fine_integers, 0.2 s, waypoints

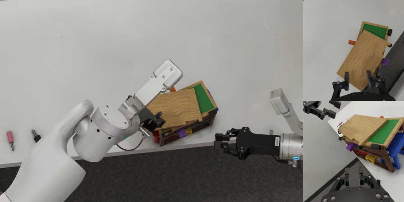R 475 -110 92, 27 93 -26, 79 -37 -48, 19. L 541 52 177, 46 -38 -81, -75 -65 -12, 37. Camera 193 89 1060, 38 -5 -92, -12 -99 0
47518,-10950,9190,-17996,-7205,-9189,1914,54085,5189,17748,25683,-12422,9060,3690

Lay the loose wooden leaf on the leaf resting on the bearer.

47473,-10835,9194,-17984,-7193,-9183,1920,54662,6806,17670,24459,-14232,8192,3684
